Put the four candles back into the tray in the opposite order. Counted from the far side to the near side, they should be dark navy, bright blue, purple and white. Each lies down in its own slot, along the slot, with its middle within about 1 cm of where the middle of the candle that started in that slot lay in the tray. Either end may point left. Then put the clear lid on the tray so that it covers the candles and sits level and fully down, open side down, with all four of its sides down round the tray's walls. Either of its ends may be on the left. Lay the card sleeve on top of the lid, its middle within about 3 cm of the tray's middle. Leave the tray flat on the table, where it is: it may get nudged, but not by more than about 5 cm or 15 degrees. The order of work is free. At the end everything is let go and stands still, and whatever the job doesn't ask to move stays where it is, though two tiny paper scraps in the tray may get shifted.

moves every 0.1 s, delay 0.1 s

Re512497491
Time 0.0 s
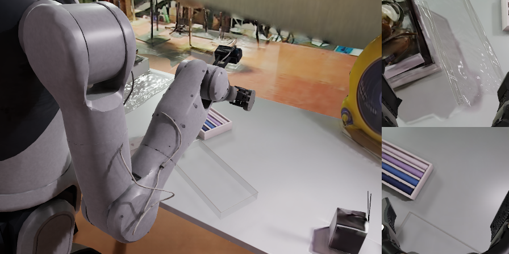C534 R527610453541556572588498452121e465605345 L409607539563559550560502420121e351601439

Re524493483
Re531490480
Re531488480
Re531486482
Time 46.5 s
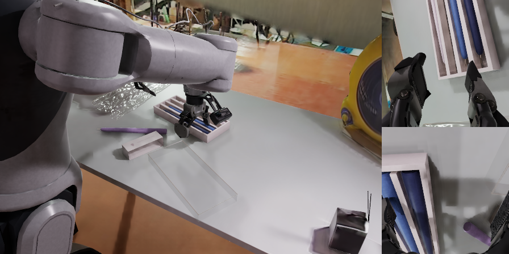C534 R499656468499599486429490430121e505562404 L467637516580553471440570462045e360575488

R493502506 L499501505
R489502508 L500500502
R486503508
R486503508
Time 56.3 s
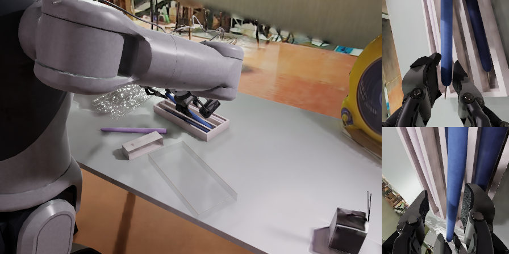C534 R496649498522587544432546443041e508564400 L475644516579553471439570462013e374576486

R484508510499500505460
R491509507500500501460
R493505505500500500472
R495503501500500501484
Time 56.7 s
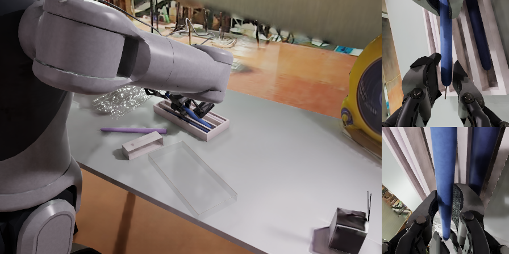C534 R491652503517588544430542443017e503567403 L474645517579554472439569462013e374576486

R497502499500500501484 L502498498500501499532
R497502499500500501484 L502498498500501499532
R500497497495500496490 L496495502500500500523
R503493495491500491490 L490491505500499500506
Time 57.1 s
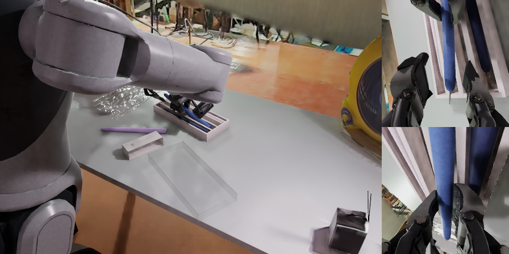C534 R491652501518589541430541442017e502567404 L475643515579553470439570462043e372575486

R502490499493499492490 L486488508
R500492501496499495490 L485489507
R501495499497500497490 L487490507
R501496499497500497490 L489492506
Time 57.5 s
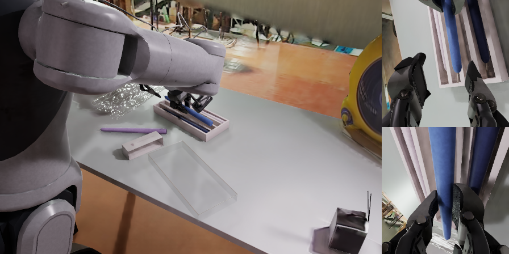C534 R491650501525590534434542438017e500565408 L471639517580553470440570462045e367575488

R501497500498500498490 L491494505
R500498500499500498490 L492495504
R500498499499500498490 L493496504
R500498500498500499490 L494496504
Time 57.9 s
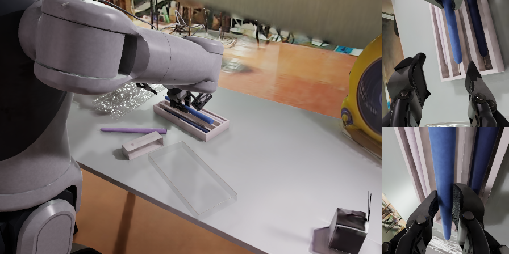C534 R492649500528591532435542437017e499564409 L467636518580553470440570462045e362574488

R501497501498500499490 L494496504
R501497500 L493496504
R500498500 L495498504
L497500503
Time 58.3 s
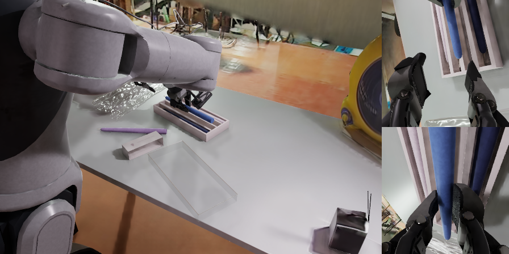C534 R492648500529591530436542436017e498564410 L465634519580553470440570462045e360574489

L499501502
L499501502
L499501502
L499501502
L499501502
L499501502
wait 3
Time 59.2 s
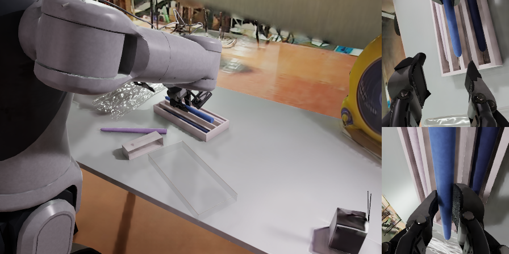C534 R492648500529591530435542436017e498564410 L465634519580553471440570462045e360574489

hold
R507500506
R513500511
R514499511500501499490
R509503508
R505507507
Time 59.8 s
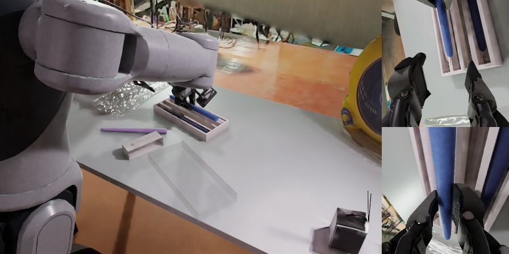C534 R497649503530591530435542436017e496563411 L465634520580553471440570462045e360574489

R504508505
R502507501
R500506500
R499504500500499500514
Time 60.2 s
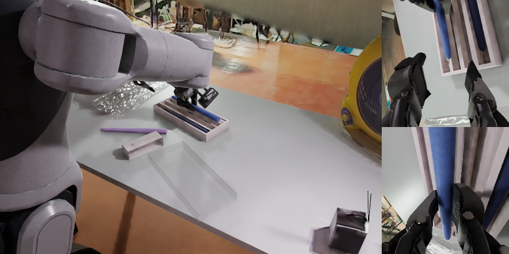C534 R498651505530591530435542437017e494564413 L465634520580553471440570462045e360574489

R499503500500499500512
R499502500500500500510
hold
hold
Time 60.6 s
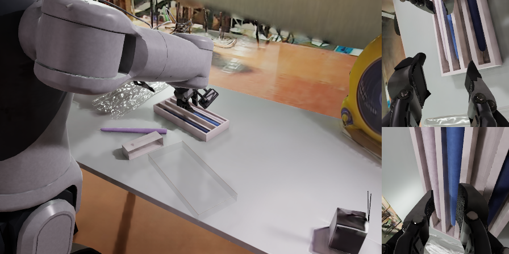C534 R498651505530591530435542436028e494564413 L465634520580553471440570462045e360574489

hold
hold
R500495500500500500506
R500490500500500499506
R501492501
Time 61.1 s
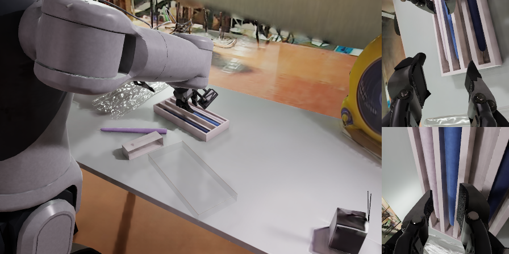C534 R498650504530591529436542436033e494564413 L465634520580553471440570462045e360574489

R501496501
hold
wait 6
R487497494498495501507
R474493487496490502507
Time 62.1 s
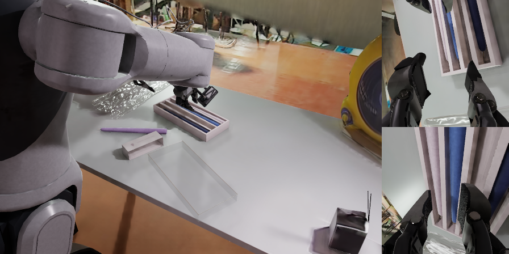C534 R496649504530591529437542434035e496563412 L465634520580553471440570462045e360574489

R478494490497491502500
R479498490498491501500
R473502487496490501500
R470502486496489502500
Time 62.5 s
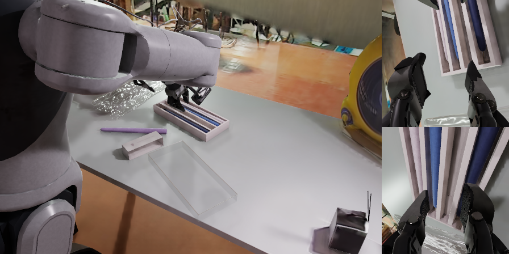C534 R487647500524593529444538426040e498562411 L465634520580553471440570462045e360574489

R469502486496489502500
R467502485496488502500
R470502486496489502500
R470502486496489502500
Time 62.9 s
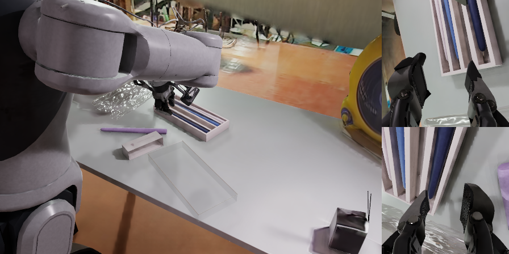C534 R473648494516595527457531415040e499562410 L465634520580553471440570462045e360574489

R468502485496488501500
R469501486496489501500e495506500
R467501486496488502500e494507501
R466502486496488503500
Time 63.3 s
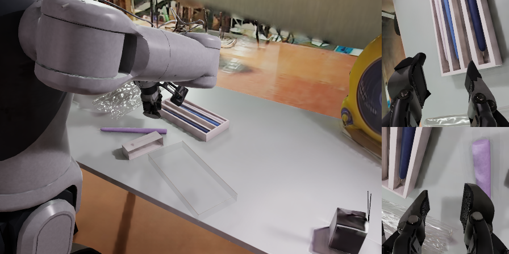C534 R462648489510597523470525408040e498563411 L465634520580553471440570462045e360574489

R467502487496489502500
R472502488497491502500
R477502490497492501500
R482502492497493501500
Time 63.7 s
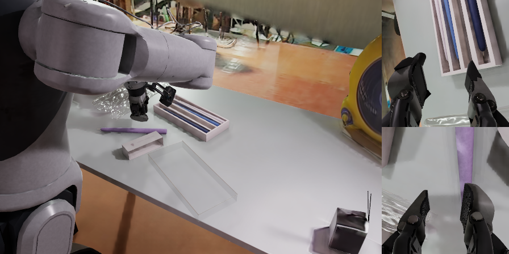C534 R452648485505598520481521404040e496564411 L465634520580553471440570462045e360574489

R485501494498495501500
R488501495499496501500
R490502495499496501500
R490502495499497500500
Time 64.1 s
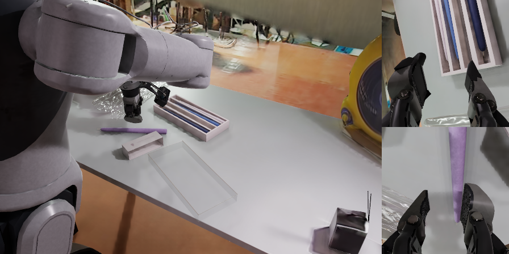C534 R446649483503598518487518403040e494564412 L465634520580553471440570462045e360574489

R491501496499497500500
R492501497
R496504498
R497506498
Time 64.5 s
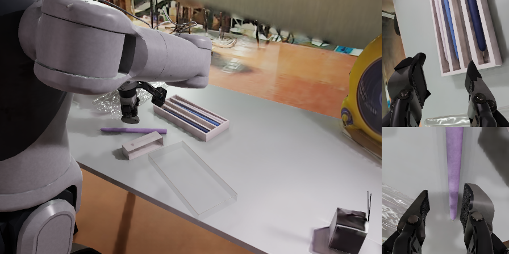C534 R444649482502598518489518402040e494565413 L465634520580553471440570462045e360574489

R499505498
R499503499
hold
hold
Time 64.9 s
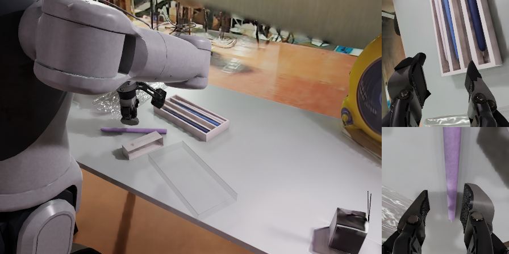C534 R444650481502598517490518402040e493566413 L465634520580553471440570462045e360574489

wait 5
R498509500
R497518500500499500500
R496523498499498500500
R496523497
R497516498
